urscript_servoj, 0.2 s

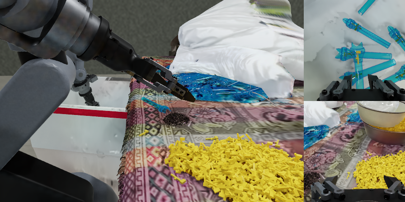R joints -116 71 72 136 24 -33 -37, 304 -332 152, 79 21 -57, 26 -96 2, 90. L joints 42 -28 85 -74 -134 -32 -7, 105 529 -283, 31 23 -92, 57 -82 -1, 31. Camera 181 -737 301, 16 92 -37, 98 -18 0
servoj([-2.0250, 1.2474, 1.2484, 2.3772, 0.4256, -0.5754, -0.6440]) # right
rq_move(0) # right
servoj([0.7356, -0.4821, 1.4830, -1.2953, -2.3376, -0.5652, -0.1188]) # left
rq_move(166) # left

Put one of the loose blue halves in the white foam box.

servoj([0.6412, -0.3407, 1.5039, -1.4863, -2.2650, -0.5108, -0.1948]) # left
rq_move(143) # left
